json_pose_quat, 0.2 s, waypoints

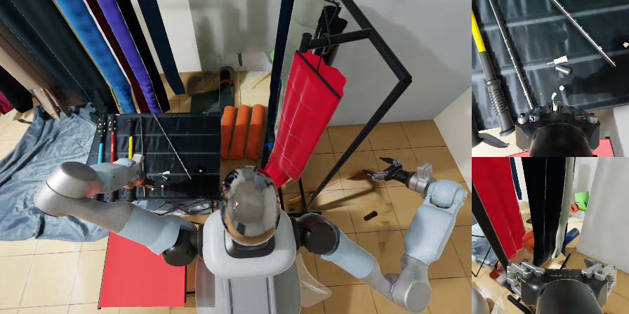R 306 -568 220, 70 39 -60, 49 -87 0, 104. L 332 432 62, 13 -4 -99, -24 -97 1, 8. Camera -133 29 1232, 46 -1 -89, -7 -100 -2
{"right": {"position": [0.306, -0.568, 0.220], "rotation": [0.115, -0.864, -0.225, -0.435], "gripper": 0.104}, "left": {"position": [0.332, 0.432, 0.062], "rotation": [0.011, 0.990, -0.119, 0.069], "gripper": 0.008}}

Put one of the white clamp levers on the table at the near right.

{"left": {"position": [0.331, 0.433, 0.073], "rotation": [0.010, 0.991, -0.119, 0.066], "gripper": 0.000}}
